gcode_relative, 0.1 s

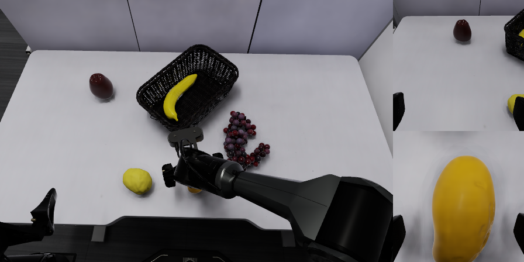R 247 -8 56, 33 0 -94, 24 -97 9, 98. L 122 297 235, 87 5 -49, 2 -100 -6, 100. Camera 24 -22 693, 47 2 -88, 4 -100 0

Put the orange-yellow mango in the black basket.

T1 G91 G1 X1.1 Y-0.1 Z-3.7 A0.0 B0.0 C0.0 S97.3
